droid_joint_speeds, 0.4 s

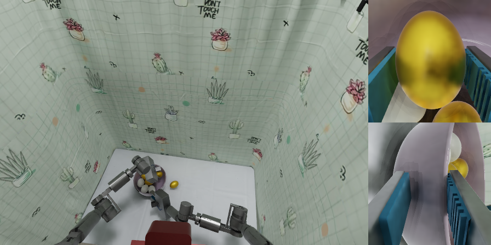R joints -47 106 11 -61 -5 36 -25, 428 171 61, 60 65 -46, 48 17 86, 25. L joints -139 -92 139 -60 -36 76 29, 565 163 55, 24 -25 -94, -93 -35 -14, 44. Camera -63 -39 1223, 69 3 -72, 6 -100 1

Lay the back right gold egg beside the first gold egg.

[0.00, 0.00, 0.00, 0.00, 0.00, 0.00, 0.00, 0.73, -0.06, 0.03, 0.00, -0.13, -0.04, 0.14, -0.06, 0.47]
